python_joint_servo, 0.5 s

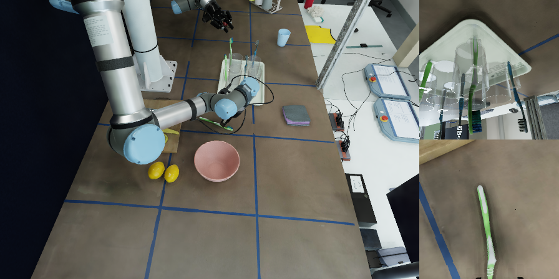R joints 48 -74 90 -75 138 -99, 439 -355 40, -26 17 -95, 50 86 2, 42. L joints -20 -96 -107 -163 -66 153, 435 187 214, 68 -57 -47, 67 74 7, 42. Camera 403 -1121 985, -3 57 -82, 100 7 1
right.servo_j([0.834, -1.287, 1.571, -1.303, 2.408, -1.724])
right.gripper.move(0.042)
left.servo_j([-0.351, -1.670, -1.871, -2.844, -1.160, 2.677])
left.gripper.move(0.042)

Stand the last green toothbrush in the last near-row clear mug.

right.servo_j([0.846, -1.292, 1.549, -1.302, 2.443, -1.711])
